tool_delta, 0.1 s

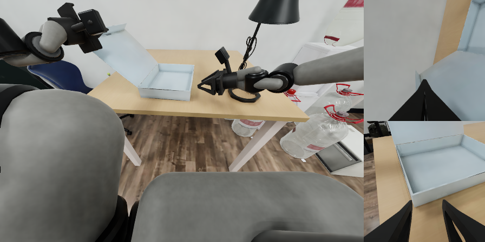R 85 217 427, -82 34 45, 48 -1 88, 43. L -263 48 479, 40 6 91, 18 97 -14, 0. Base. Camera 302, 0 72 69, 100 0 0

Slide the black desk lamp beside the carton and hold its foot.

R487508474507496496502 L520505512498505490500 B500500500
